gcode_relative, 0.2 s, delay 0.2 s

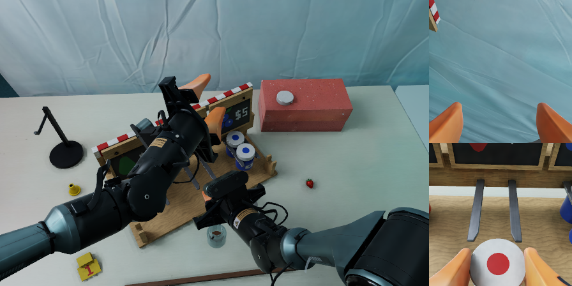R 330 -64 101, 77 39 -50, 45 -89 -1, 46. L 376 -57 355, 87 -49 -4, 25 38 89, 62. Camera -13 -46 746, 59 -3 -80, -5 -100 0

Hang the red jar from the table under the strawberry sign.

T1 G91 G1 X-0.7 Y-0.3 Z-1.0 A0.0 B0.0 C0.0 S0.0
T2 G91 G1 X0.0 Y0.0 Z0.0 A0.0 B0.0 C0.0 S63.4
